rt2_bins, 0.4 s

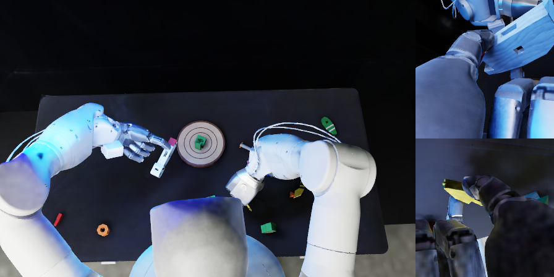R 315 -118 38, 0 0 -100, 51 -86 0, 10, tips -42 -85 197, -41 -103 197, -26 -75 100, -5 -78 94, 13 -85 83. L 421 110 239, -43 -90 -8, 11 3 -99, 35, tips -44 75 197, -45 119 198, -25 77 99, -4 79 94, 15 84 84. Camera 67 -8 1231, 36 0 -93, -1 -100 -1

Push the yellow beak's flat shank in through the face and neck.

0 126 131 137 131 129 114 255 128 128 128 128 128 128 128 128 128 128 128 128 128 128 128 128 128 128 128 128 128 255 128 128 128 128 128 128 128 128 128 128 128 128 128 128 128
